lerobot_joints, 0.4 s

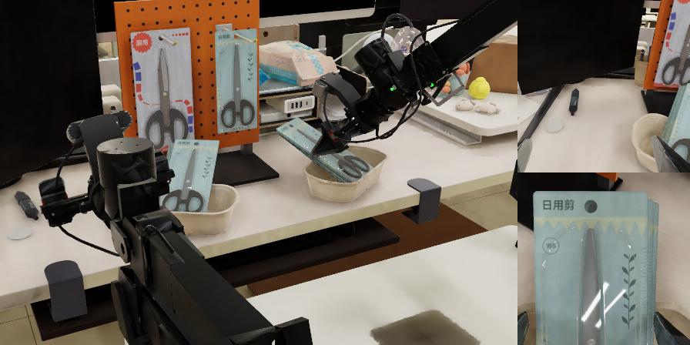R joints 20 84 44 -3 -6 -7, 364 -153 79, 63 35 -70, 48 -87 0, 88. L joints 2 2 1 -2 1 -5, 246 304 155, 100 -1 -7, 0 -100 9, 89. Camera -582 487 517, 81 -42 -40, -46 -89 0
{"right_j1.pos": 19.7, "right_j2.pos": 84.3, "right_j3.pos": 43.8, "right_j4.pos": -3.2, "right_j5.pos": -6.3, "right_j6.pos": -6.7, "right_grip.pos": 99, "left_j1.pos": 1.7, "left_j2.pos": 1.6, "left_j3.pos": 1.4, "left_j4.pos": -2.1, "left_j5.pos": 1.1, "left_j6.pos": -5.1, "left_grip.pos": 100}

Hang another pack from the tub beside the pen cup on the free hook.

{"right_j1.pos": 19.8, "right_j2.pos": 84.5, "right_j3.pos": 43.6, "right_j4.pos": -2.9, "right_j5.pos": -6.2, "right_j6.pos": -6.8, "right_grip.pos": 97, "left_j1.pos": 1.7, "left_j2.pos": 1.6, "left_j3.pos": 1.4, "left_j4.pos": -2.1, "left_j5.pos": 1.1, "left_j6.pos": -5.1, "left_grip.pos": 100}
